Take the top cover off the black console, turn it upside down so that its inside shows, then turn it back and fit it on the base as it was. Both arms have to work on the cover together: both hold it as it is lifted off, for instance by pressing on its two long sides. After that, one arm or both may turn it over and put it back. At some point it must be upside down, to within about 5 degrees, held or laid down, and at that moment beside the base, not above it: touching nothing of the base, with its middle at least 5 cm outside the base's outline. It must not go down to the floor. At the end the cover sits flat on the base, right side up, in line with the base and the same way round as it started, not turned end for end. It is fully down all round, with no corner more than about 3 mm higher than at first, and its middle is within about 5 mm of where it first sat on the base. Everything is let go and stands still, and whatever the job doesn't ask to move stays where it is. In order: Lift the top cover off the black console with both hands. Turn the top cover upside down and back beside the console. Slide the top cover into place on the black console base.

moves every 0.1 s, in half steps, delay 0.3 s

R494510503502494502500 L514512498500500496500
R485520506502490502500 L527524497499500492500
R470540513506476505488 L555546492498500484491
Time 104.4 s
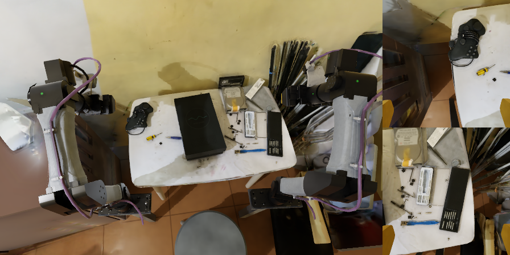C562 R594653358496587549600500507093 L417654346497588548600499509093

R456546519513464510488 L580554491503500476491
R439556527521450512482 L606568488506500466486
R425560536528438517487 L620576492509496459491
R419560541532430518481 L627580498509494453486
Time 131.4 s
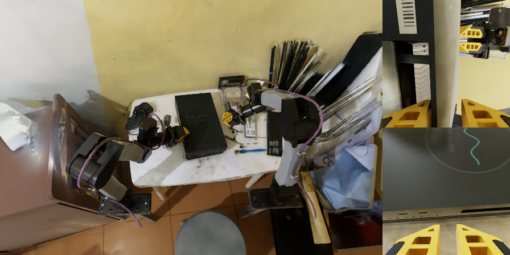C562 R537713369417554487483497599010 L494708347586534539532406510023

R555450490494502495500 L469500488497502510500
R551448490496502496500 L466490482495502509506
R550450490 L463480474495504509506
R544460489496502496500 L462476463491506507506
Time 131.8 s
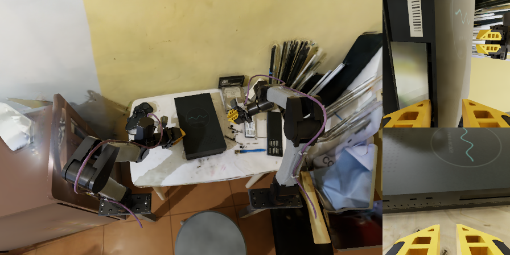C562 R542708369417554486483499599010 L489710347583540539539408511023

R537470490494502495500 L465480458489506507500
R533476492494502495500 L475490459485506504500
R531480493494502495500 L482490466485506504500
R531484495496502496500 L483492474483506504500
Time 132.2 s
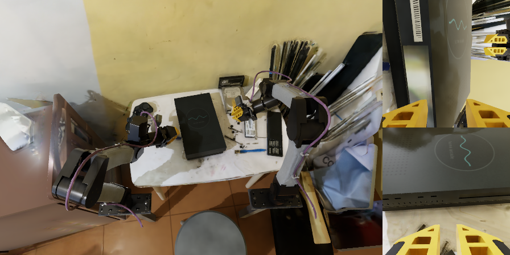C562 R545704369416553486483498599010 L483705346581542542542410508031

R529486495496504496500 L484486482486506502500
R529488497496504496500 L487478486490506501500
R529488497496504496500 L494476483492506499500
R525488497496502496500 L496474479492506499500
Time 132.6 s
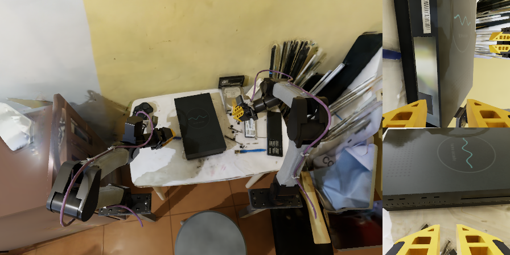C562 R545703368416553486482499598010 L479704344579546540546412511032

R515492494497500494500 L496472481492504499500
R507496491 L498474484492504499500
R503500492 L500480486492504499500
R500502496 L500486486492504497500
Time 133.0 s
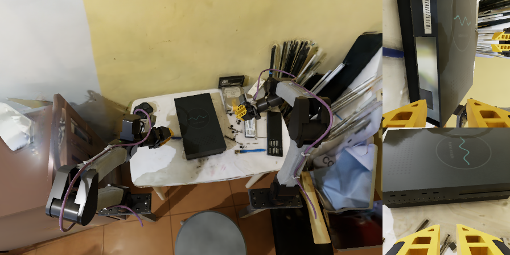C562 R548701369416553487484499599010 L478702343579547539547412511032

L501486488492502497500
L501484490492502497500
L501484490494502495500
L503486490494502495500
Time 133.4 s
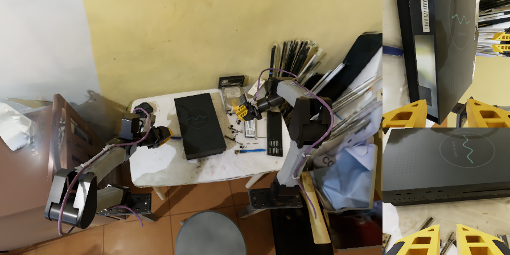C562 R549701368418555486484501599010 L478702342579548539548413511032

L501494492494502497500
L501498494
hold
hold
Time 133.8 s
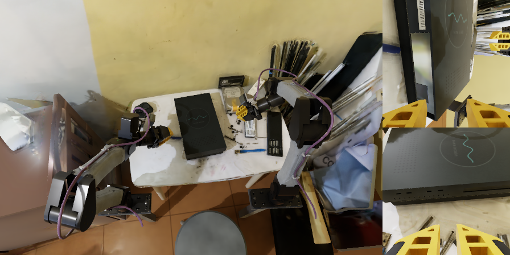C562 R549701368418555486483501599010 L478700341580548537547413512032

hold
hold
hold
hold
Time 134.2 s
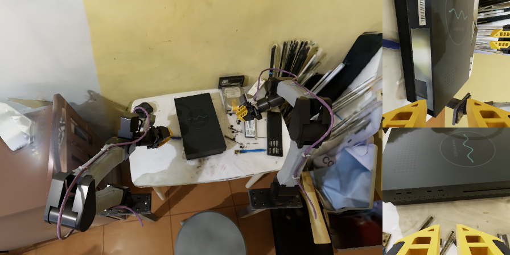C562 R549701368418555486483501599010 L478700341580548536547413513032

hold
hold
hold
hold
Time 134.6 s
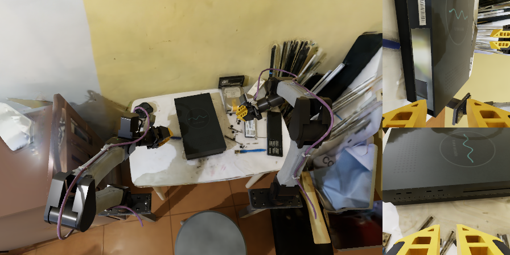C562 R549701368418555486483501599010 L478700341580548536547413513032

hold
hold
hold
hold
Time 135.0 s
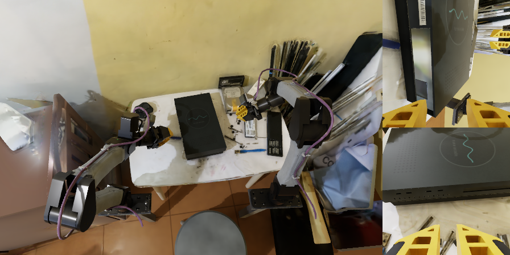C562 R549701368418555486483501599010 L478700341580548536547413514032

hold
hold
hold
hold
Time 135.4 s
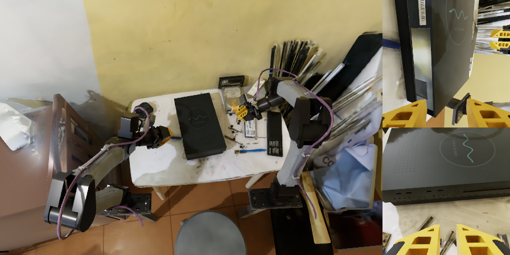C562 R549701368418555486483501599010 L478700341580548536547413514032

done
